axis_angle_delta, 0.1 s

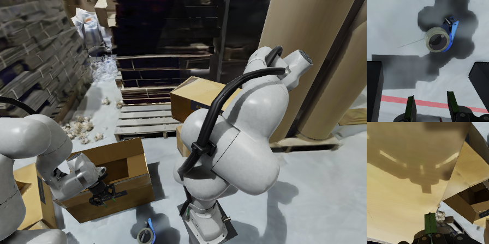R 232 -628 877, 48 22 -85, -71 67 -23, 1. L 272 124 411, -31 -18 -93, 25 -96 11, 43. Camera -319 -70 1403, 69 -31 -65, -41 -91 -1

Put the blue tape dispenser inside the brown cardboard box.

right position: -1.6 -3.0 0.2; rotation: 0.07 0.17 -0.98 2.0; gripper: 0.0
left position: -1.9 -2.3 -1.3; rotation: 0.23 -0.23 -0.94 5.9; gripper: 4.8
